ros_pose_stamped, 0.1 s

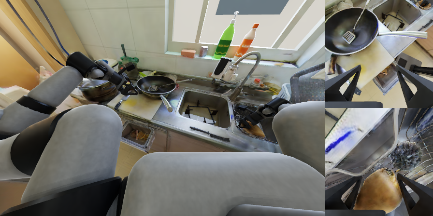R 433 -516 -44, 13 8 -99, 47 -88 -1, 89. L 507 228 204, 31 -56 -77, -88 -48 0, 89. Base. Camera 64 62 501, 70 0 -72, 0 -100 0
right_pose: {position: {x: 0.4331, y: -0.5156, z: -0.0440}, orientation: {x: -0.968, y: -0.240, z: -0.073, w: 0.021}}
right_gripper: {position: 0.0893}
left_pose: {position: {x: 0.5068, y: 0.2281, z: 0.2041}, orientation: {x: 0.809, y: -0.481, z: 0.292, w: 0.172}}
left_gripper: {position: 0.0889}
base: {forward: 0.0000, left: 0.0000, turn_left: 0.000}

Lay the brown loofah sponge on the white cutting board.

right_pose: {position: {x: 0.4268, y: -0.5179, z: -0.0503}, orientation: {x: -0.968, y: -0.240, z: -0.073, w: 0.021}}
right_gripper: {position: 0.0894}
left_pose: {position: {x: 0.5068, y: 0.2280, z: 0.2043}, orientation: {x: 0.809, y: -0.480, z: 0.292, w: 0.171}}
